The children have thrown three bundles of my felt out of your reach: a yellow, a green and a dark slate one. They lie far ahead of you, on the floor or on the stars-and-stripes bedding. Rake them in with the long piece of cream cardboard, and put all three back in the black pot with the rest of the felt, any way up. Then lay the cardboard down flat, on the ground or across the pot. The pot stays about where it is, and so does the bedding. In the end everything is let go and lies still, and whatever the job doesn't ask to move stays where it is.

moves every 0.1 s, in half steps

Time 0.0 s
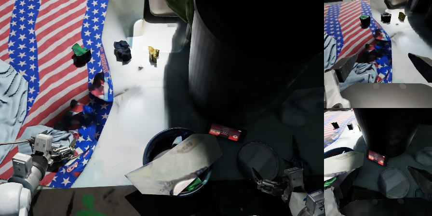C568 R585747306473557577595503531102e622656173 L420749328517558579598501479101e421689180

L506508496503502516460
L512518493504504532460
L529522485506506534468
L529520487506506534487
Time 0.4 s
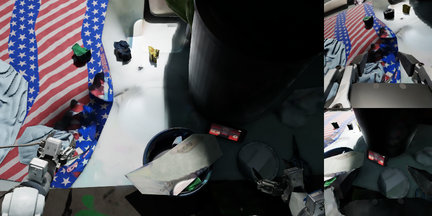C568 R585747306473557577595503531102e622656173 L421752327505558582594524478062e423688177

L529522485506508534500
L529518489508510534500
L529520487510510533500
L529522485510512533500
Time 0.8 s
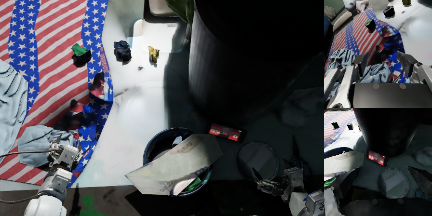C568 R585747306473557577595503531102e622656173 L426754326496551586583550475061e424687175

L529524483510514533500
L527522485512514531500
L527522485513516529500
L527522485513518529500
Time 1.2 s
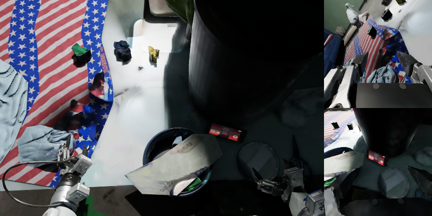C568 R585747306473557577595503531102e622656173 L431757324495540591565571473061e423686174

L525520485515520529500
L527520485515520527500
L525520487515522525500
L527518487517524523500
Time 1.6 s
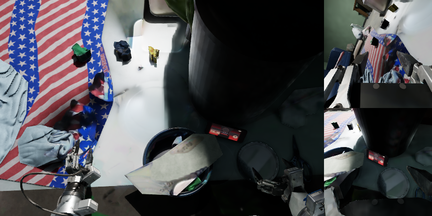C568 R585747306473557577595503531102e622656173 L437759321503528596546585474061e420686176

L523518485517524523500
L525520485515526523500
L525520485515528521500
L525518485517528519500
